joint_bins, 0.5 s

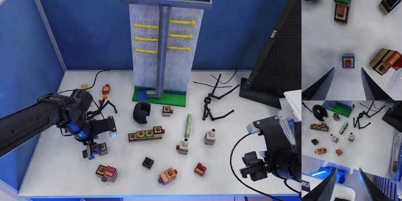R joints 2 46 57 -64 -6 -9, 219 -274 213, 55 14 -83, 24 -97 0, 49. L joints -18 107 77 -51 10 56, 352 170 56, 8 -25 -97, -96 -28 0, 58. Camera -2 2 703, 65 -3 -76, -3 -100 1

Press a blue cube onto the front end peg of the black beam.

128 128 128 129 129 128 144 126 133 122 140 128 126 167
